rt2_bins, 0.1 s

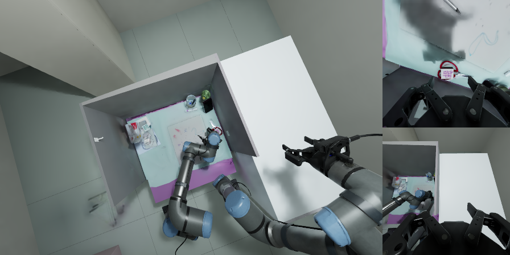R 368 -485 724, 48 -2 -88, -1 -100 2, 87. L 506 -296 97, 8 -19 -98, 92 40 0, 88. Camera 516 -109 1331, 9 -2 -100, -35 -93 -1

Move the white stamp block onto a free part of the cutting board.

0 128 128 128 128 128 128 0 129 126 127 128 128 128 0
